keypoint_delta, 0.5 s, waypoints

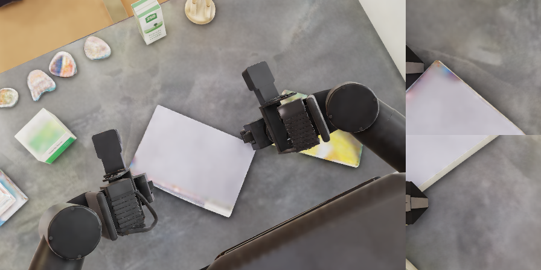R 98 895 167, -32 95 7, 86 25 44, 0. L -145 896 56, -5 98 22, 95 -2 31, 0. Camera 919, 0 98 18, 100 0 0

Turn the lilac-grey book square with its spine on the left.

R502505451485489449484495447 L494499549500496517501498514
